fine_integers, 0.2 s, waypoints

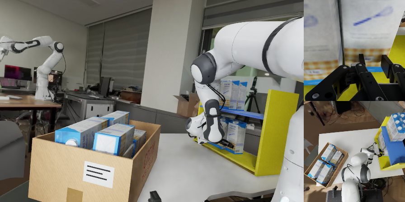R 628 -407 71, 4 -93 -36, -100 -4 0, 33. Camera -176 382 359, 96 -29 -7, -28 -95 12
62815,-40692,7139,15053,-14472,10366,3310

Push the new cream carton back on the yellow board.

63791,-42140,6382,15270,-14110,10699,3398
